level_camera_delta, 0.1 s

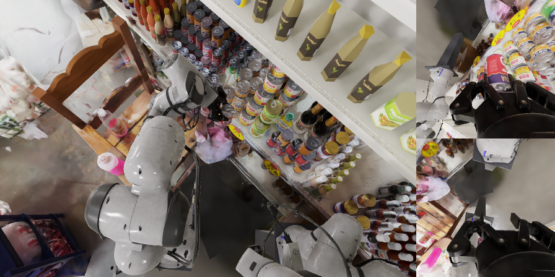R 143 878 -153, -9 100 -1, 13 0 -99, 72. L 79 932 405, 57 81 -15, 21 4 98, 56. Camera 1335, 0 95 30, 100 0 0

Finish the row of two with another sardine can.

R500500500500500500499 L535489484499499503459
